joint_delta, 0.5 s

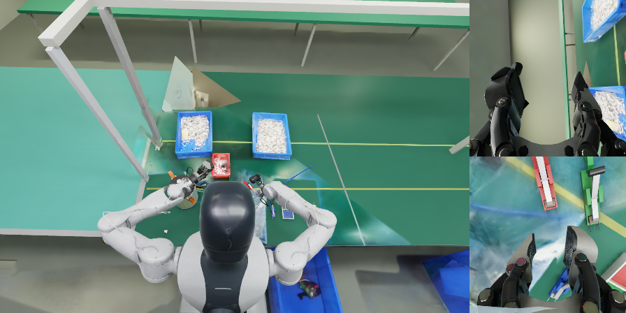R joints -16 -40 -3 -89 -14 11 45, 480 -211 74, 34 21 -92, 54 -84 0, 36. L joints 25 -30 -8 -107 116 17 -5, 514 101 348, 71 -71 0, 4 4 -100, 57. Camera -108 -20 1408, 55 -1 -84, 2 -100 2

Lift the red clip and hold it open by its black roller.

R536391499642490365517501 L500500500500500500500501
